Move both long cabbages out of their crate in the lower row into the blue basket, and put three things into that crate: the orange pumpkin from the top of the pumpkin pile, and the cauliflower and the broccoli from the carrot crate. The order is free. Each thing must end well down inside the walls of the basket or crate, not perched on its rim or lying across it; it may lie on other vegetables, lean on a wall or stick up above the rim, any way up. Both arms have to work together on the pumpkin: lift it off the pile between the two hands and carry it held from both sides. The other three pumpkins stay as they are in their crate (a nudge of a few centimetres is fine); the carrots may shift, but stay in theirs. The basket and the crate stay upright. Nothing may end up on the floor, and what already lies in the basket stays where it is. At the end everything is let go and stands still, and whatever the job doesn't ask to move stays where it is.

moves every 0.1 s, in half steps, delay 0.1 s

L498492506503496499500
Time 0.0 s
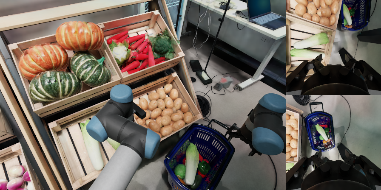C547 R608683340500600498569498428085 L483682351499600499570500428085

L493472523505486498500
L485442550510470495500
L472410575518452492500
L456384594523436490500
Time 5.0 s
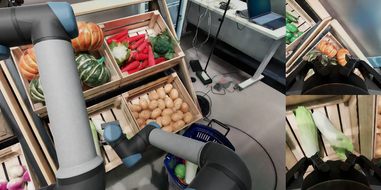C547 R450731365482591536594504535085 L395568392469567567536443574085

R387558404505480504500
R433536439504488501500
R472518472
R494508493
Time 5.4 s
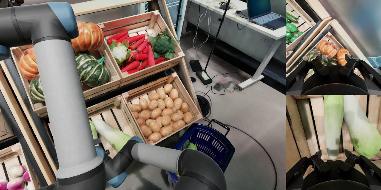C547 R435739352477590537590505544085 L395568392469567567536443574085

hold
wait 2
R497514503
R495524509
R493530512
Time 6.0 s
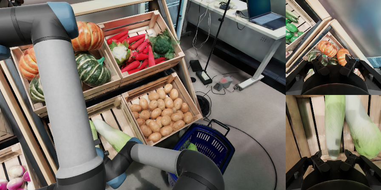C547 R435741352477590537590505544085 L395568392469567567536443574085

R494526511
R494526511
R495528513
R494530515
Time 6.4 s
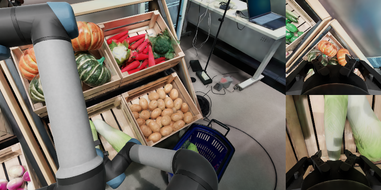C547 R433746354477590537590505544085 L395568392469567567536443574085

R496522511
R496520511
R496520511
R496522511
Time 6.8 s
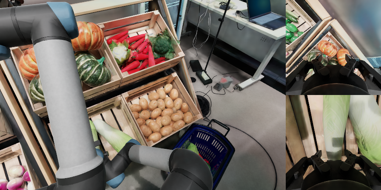C547 R433750356477590537590505544085 L395568392469567567536443574085

R496520511
R496518511
R496520511
R496520509
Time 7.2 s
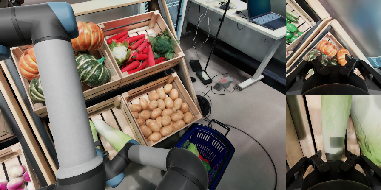C547 R432753357477590537590505544085 L395568392469567567536443574085

R496520509
R498514506
R499508502
hold
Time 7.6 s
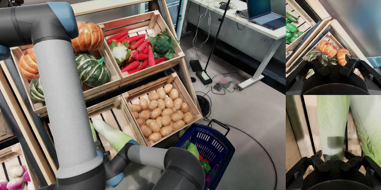C547 R431755358477590537590505544085 L395568392469567567536443574085

R500502500
R501502498498500499488
R501500498500500500488
R501498498499500502475
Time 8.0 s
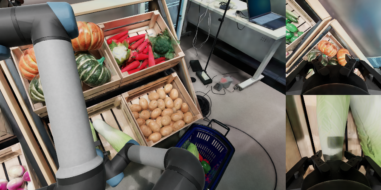C547 R431755358477590537590505544079 L395568392469567567536443574085

R505494493499500502480
R504494495500500500460
R500500500500500500460
R500500500500500500460
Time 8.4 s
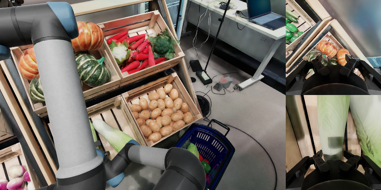C547 R432754357477590537590505544077 L395568392469567567536443574085

hold
R508494495
R505494498
R505494498
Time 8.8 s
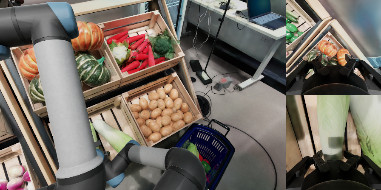C547 R432754357477590537590505544077 L395568392469567567536443574085

hold
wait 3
R502484494
R504472491
R508454486
